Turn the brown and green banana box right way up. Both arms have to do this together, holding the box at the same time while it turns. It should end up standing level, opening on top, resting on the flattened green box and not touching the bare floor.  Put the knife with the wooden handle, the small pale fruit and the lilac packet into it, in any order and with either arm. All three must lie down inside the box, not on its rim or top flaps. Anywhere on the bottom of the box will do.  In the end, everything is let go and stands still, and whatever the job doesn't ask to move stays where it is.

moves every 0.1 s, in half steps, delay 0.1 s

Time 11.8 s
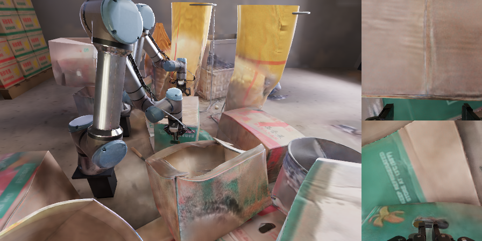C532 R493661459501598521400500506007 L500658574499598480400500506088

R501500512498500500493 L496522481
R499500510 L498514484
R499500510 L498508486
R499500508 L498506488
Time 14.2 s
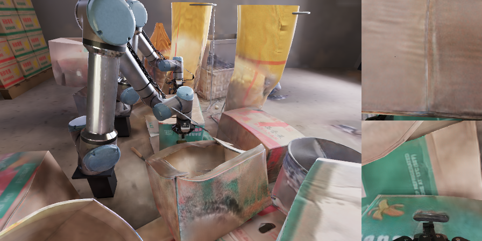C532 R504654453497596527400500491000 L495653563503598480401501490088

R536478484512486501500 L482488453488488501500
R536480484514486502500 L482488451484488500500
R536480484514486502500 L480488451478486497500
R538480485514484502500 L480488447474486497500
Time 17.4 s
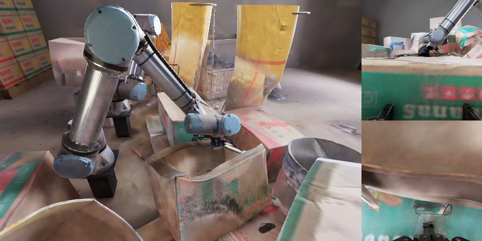C532 R525638441473563572406500465000 L488636539536502407407501464088

R497496508 L500498484
R497498510 L500498484
R497498510 L500498486
R497498510 L500498486
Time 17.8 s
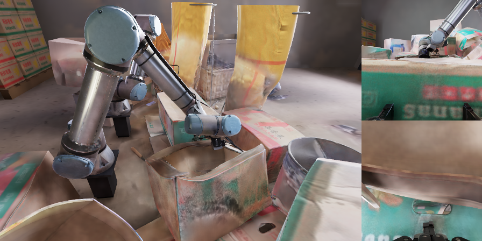C532 R525638441473563573406500465000 L488635539537501407407501463088

R495498509 L500498486
R495498509 L500498486
R495500509 L502498486
R495500509 L502498486
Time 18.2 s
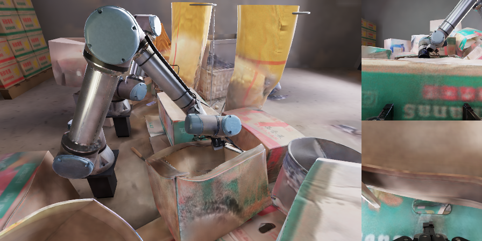C532 R525638441473563573406500465000 L488635539537501407407501463088

R495500509 L500498486
R495498509 L498498488
R495498511 L498498488
R495498511 L499498488
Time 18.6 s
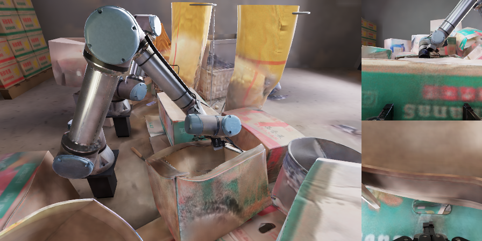C532 R525638441472563573407500465000 L488635538536501407407501464088

R495498511 L499498488
R495498511 L499498488
R495498509 L499498488
R495498509 L499498488
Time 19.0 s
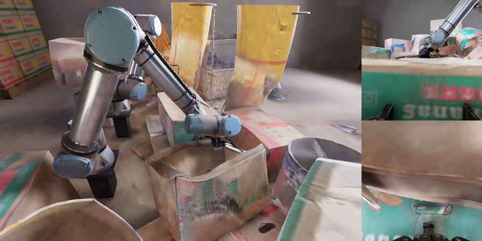C532 R525638441473563573406500465000 L489635539537501407407501463088

R495498509 L500498486504502486500
R495498509 L500498486510502471500
R495498509 L500498486522502438500
R495498509 L500498486531502411500
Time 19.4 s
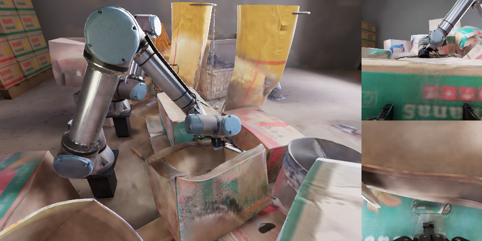C532 R525638441473563573406500465000 L489635539537501407407509464088

R495498509 L498498488545502379500
R497498512 L500498486554502356500
R497500512 L502500486561502336500
R495500511 L502500486566502327500
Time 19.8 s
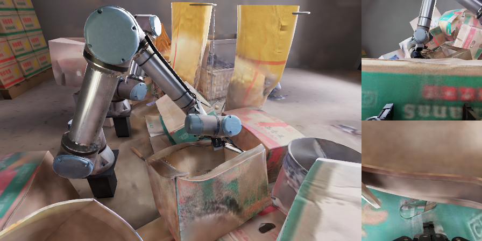C532 R525638441473563573406500465000 L488635538536501407425560471088

R493500511 L499498488569502319500
R493498511 L498498488570502313500
R493498511 L498498488572502307500
R495498511 L499498488575502302500
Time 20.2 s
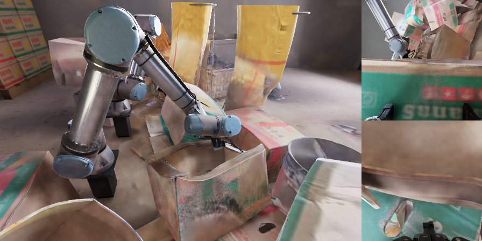C532 R525638441472563573407500464000 L488635539536501407480598493088

R497498512 L502500486578502294500
R495500511 L502500486581500288500
R495498509 L502500486581500286500
R495498509 L502500486583502283500
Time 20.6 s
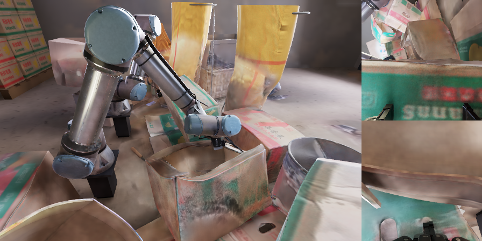C532 R525638441473563573406500465000 L488635538536500407544588518088

R495498509 L501500488578502296500
R495498509 L502500486572500307500
R492508513492500497500 L497510492571506352500
R488516517483500494500 L494522497570508394500
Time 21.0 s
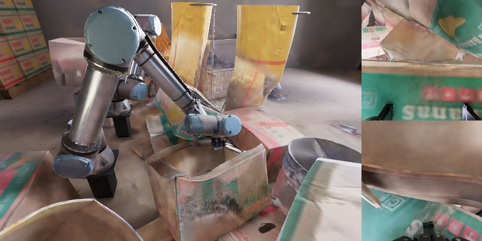C532 R525638441473563573406500465000 L488635539536501407587536534088

R486520516481498494500 L492524499559506433500
R483522522477498491500 L487530506552506470500
R481524526475498491500 L485532510547504494500
R480526528473500491500 L484532514542502505500
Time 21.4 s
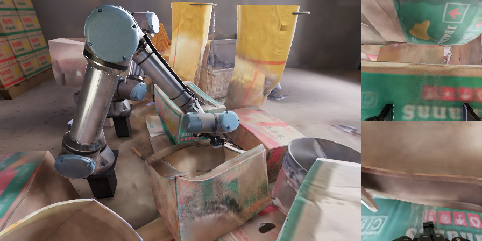C532 R524641442475570566407500464000 L487639540535515408593502536088

R478526530473500491500 L482534516541500511500
R478526530475500491500 L480534518538500515500
R478528532475498489500 L478536517540500517500
R480522528481498492500 L482528514531500514500
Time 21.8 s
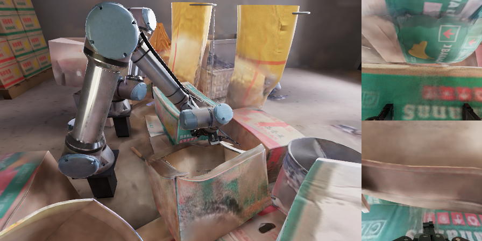C532 R522644444478579558407499464000 L485643542534533412593499536088

R480522530481498492500 L482528516531498514500
R480522528483498492500 L480528516529498512500
R478524530481498492500 L478530517531498514500
R480522528483498494500 L480528516527498511500
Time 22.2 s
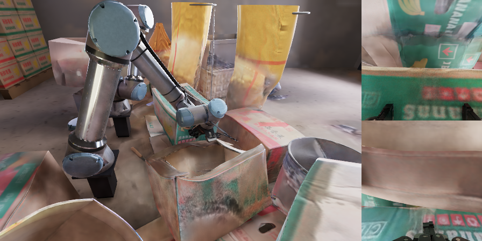C532 R521648446480584550407500464000 L483647545532547418593499536088

R480522530485498494500 L478530517527498511500
R480524532485498494500 L476530517527498511500
R480526532485498494500 L476532517529498514500
R478528534485498492500 L473532519529498514500
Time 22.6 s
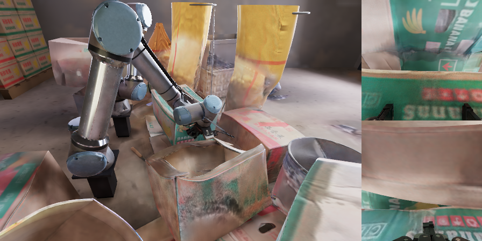C532 R519651449482588544407500464000 L480650548530558425593499537088

R482520528489498495500 L478526513523498511500
R482522528489498495500 L478526513521498511500
R480522528490496497500 L476526513519498508500
R480526530490496497500 L474528515521498511500
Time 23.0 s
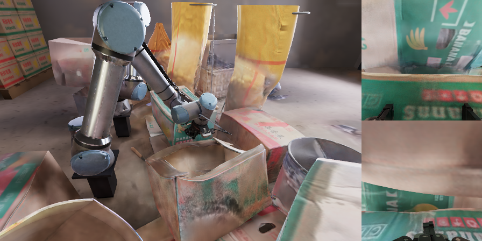C532 R517654452485591538407500463000 L478654551528567432593499538088

R478528532488496497500 L472530517521498511500
R480524528490496497500 L476526513519498508500
R482526530492496497500 L476526513517496508500
R482526530492496497500 L474528513517496508500
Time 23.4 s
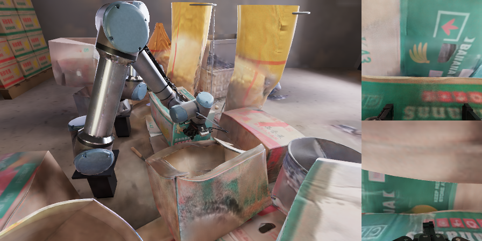C532 R515657455486593534408500462000 L475657554526575439592499538088

R482528532492496497500 L472530515517496508500
R480530534492496497500 L470530516517496508500
R482526530494496497500 L474526513513496508500
R482526530496496498500 L474526513511496507500
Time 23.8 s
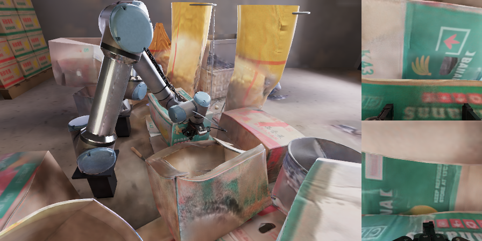C532 R514660458487594530408500461000 L471660557524580445592499540088

R484526532496496498500 L472528513511496507500
R482526532496494498500 L470530512509496507500
R482528534496494498500 L468532512509496507500
R484524530496494500500 L473528509507496505500
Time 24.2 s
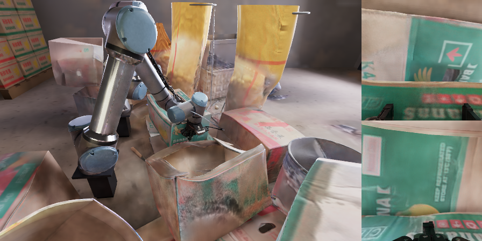C532 R512663461488595528409500459000 L468664560523584450591500541088

R484526530 L473528509505496505500
R484526530498494500500 L473528509506494503500
R486528533500494500500 L471528508504494502500
R486530534500494500500 L469530510504494502500
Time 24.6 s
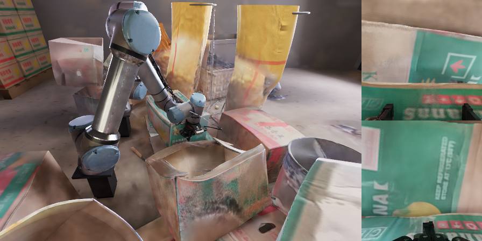C532 R511667464487596526409500458000 L465667562522586454590499543088

R486526531 L473526507
R489526525 L480526501
R492526517 L488528497
R493524511 L493526493
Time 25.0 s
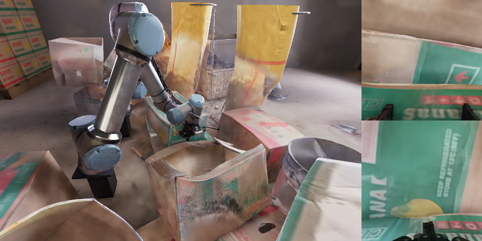C532 R510670467487596526410500456000 L462670564522587456589499545088

R495524507 L497524490
R498518502 L495520493
R501514494 L494514499
R506500487 L489502507
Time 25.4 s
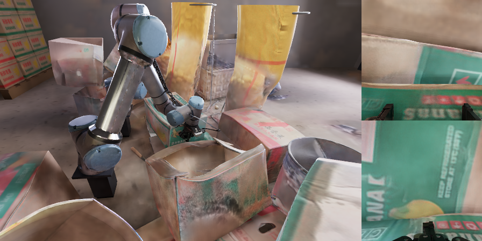C532 R510672467487596526410500456000 L461673565522587456589499545088

R508490481 L488492515
R513478475500498500540 L485480520502500502460
R513468473500498500540 L485470524506500503460
R513462475500500500540 L485464526509500505460
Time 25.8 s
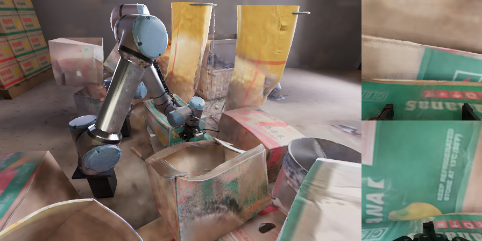C532 R510671465487596526411500455000 L460671566522587456589500545087

R511466479500500500540 L487468523509500505490
R510464481500500500540 L487466523509500505460
R508464483500500500540 L487464523511500505460
R508462485500500500540 L487462523511500505460
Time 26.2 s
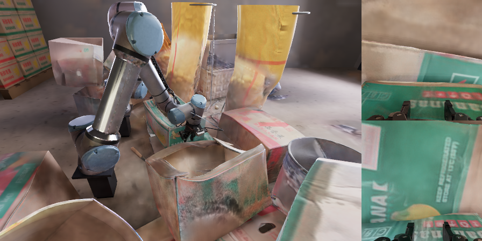C532 R512667463486596526411499455040 L459667569520589459589500545047

R506464487500500500540 L489466521511500505460
R505472491500500500540 L492474515507500505467
R503482492500500498525 L495484509504500502483
R503490494500500498512 L498492504502500502492
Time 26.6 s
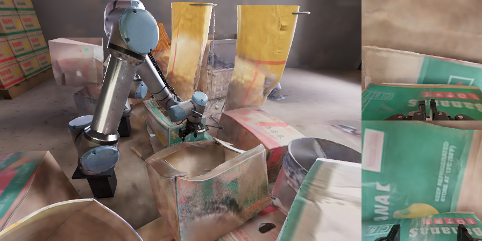C532 R512663461486596526411499455081 L457663571519591463589500545007

R502494496500500498507 L498496502500500500493
R500496496
hold
hold
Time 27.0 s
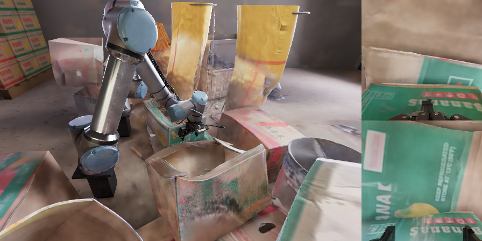C532 R512663461487596526411500455088 L457663571519591463589500545000

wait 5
R508488487500504500500
R528450453498514500500
R549398397494526499500
R565340335492542499500
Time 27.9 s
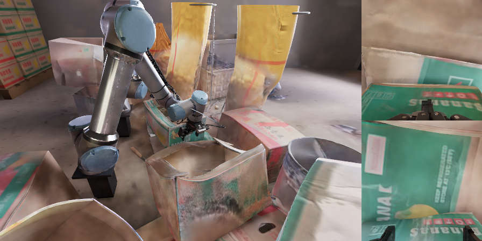C532 R514659458488596526409500458088 L457663572519591463589500545000

R554358354492536499500
R544326312490544499500
R521306283490550499500
R510342320492542499500
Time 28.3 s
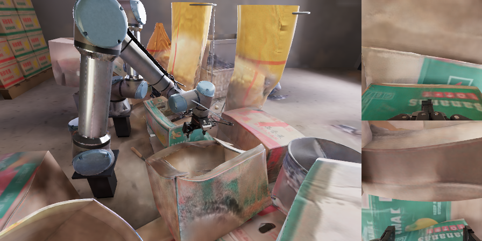C532 R521640437493597524403499474088 L457663572519591463589500545000

R490332305492544499500
R472346317492542499500
R467370345492534499500
R472406388494526499500
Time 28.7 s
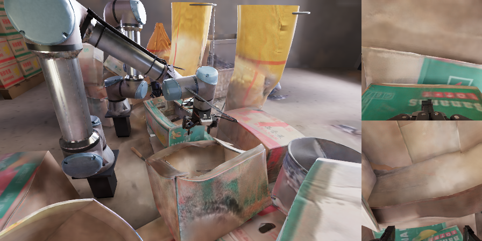C532 R520620414498598521400499492088 L457663572519591463589500545000

R480442431496516500500
R488468464498508500500
R494484483
R499492492
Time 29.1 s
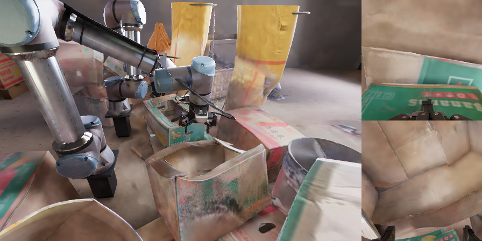C532 R518613406499598520400499498088 L457663572519591463589500545000

R500496496
hold
hold
hold
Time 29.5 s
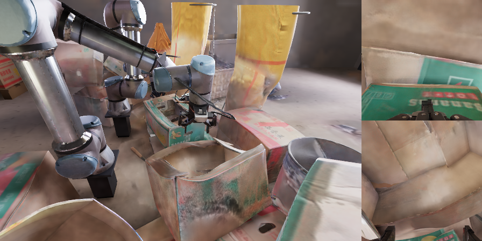C532 R518613405499598520400499499088 L457663572519591463589500545000

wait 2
L500502504502500502500
L496510516506500503500
L492524535511500505500
L484538561519498508500
L477552584525498513500
L471564605532498516500
